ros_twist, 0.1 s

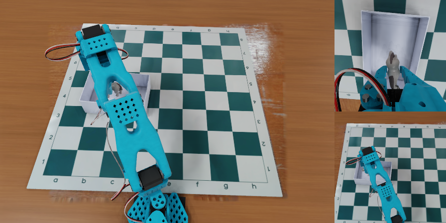R 243 131 63, 7 3 -100, -100 -7 -7, 20. Camera -82 -14 476, 54 3 -84, 7 -100 2

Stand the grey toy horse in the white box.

twist: {linear: {x: 0.000, y: 0.002, z: -0.031}, angular: {x: -0.01, y: 0.05, z: -0.18}}
gripper: {position: 0.016}
